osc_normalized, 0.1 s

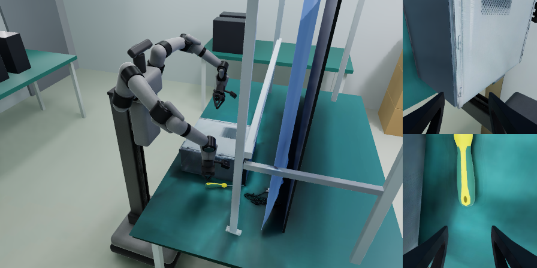R 392 -112 97, -5 11 -99, 33 -94 -12, 45. L 276 371 237, 5 -72 -69, 5 -69 72, 45. Camera 774 -1207 1153, -29 77 -56, 93 36 0

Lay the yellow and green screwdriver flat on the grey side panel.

[0.004, 0.003, -0.044, -0.015, 0.001, 0.009, 0.00, 0.000, 0.000, 0.000, 0.000, 0.000, 0.000, 0.00]
